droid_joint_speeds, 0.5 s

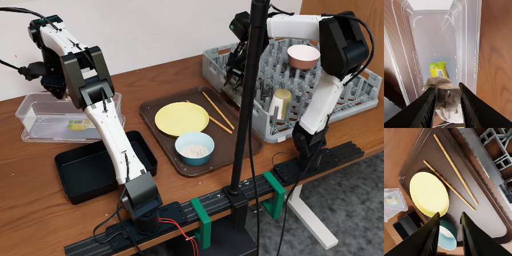R joints 13 81 64 -51 -13 51, 304 -154 153, 30 28 -91, -54 -74 -40, 28. L joints 11 135 136 -79 0 -51, 499 352 149, 24 5 -97, 86 -47 19, 28. Camera -550 377 811, 69 -32 -64, -42 -91 0

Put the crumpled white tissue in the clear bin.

[0.37, 0.21, -0.28, 0.49, 0.08, 0.40, 0.70, 0.03, 0.32, 0.12, -0.01, -0.08, -0.04, 0.73]
